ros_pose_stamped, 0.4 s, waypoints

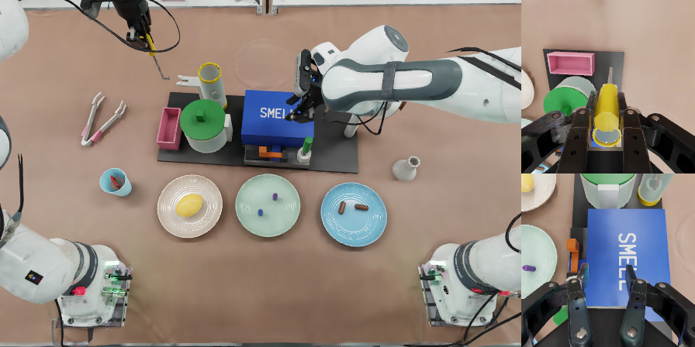R 416 -50 200, 4 54 -84, 100 -7 -1, 46. L 567 339 297, -5 1 -100, 100 -4 -5, 22. Camera -81 26 1034, 34 1 -94, 0 -100 -1
right_pose: {position: {x: 0.4163, y: -0.0496, z: 0.2001}, orientation: {x: -0.703, y: -0.652, z: -0.206, w: 0.195}}
right_gripper: {position: 0.0464}
left_pose: {position: {x: 0.5673, y: 0.3387, z: 0.2969}, orientation: {x: -0.720, y: -0.694, z: 0.016, w: 0.020}}
left_gripper: {position: 0.0216}

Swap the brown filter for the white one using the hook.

right_pose: {position: {x: 0.4162, y: -0.0498, z: 0.2001}, orientation: {x: -0.703, y: -0.652, z: -0.206, w: 0.195}}
right_gripper: {position: 0.0470}
left_pose: {position: {x: 0.5637, y: 0.3216, z: 0.2114}, orientation: {x: -0.733, y: -0.680, z: 0.014, w: 0.014}}
left_gripper: {position: 0.0002}
